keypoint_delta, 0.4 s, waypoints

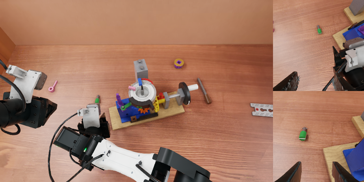R -184 648 262, -2 53 85, 100 -2 4, 37. L -278 446 218, 16 82 54, 96 0 -29, 42. Camera 754, -5 87 49, 100 6 0

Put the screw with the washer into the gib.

R468546521506487512515486507 L501499499505499499496499502
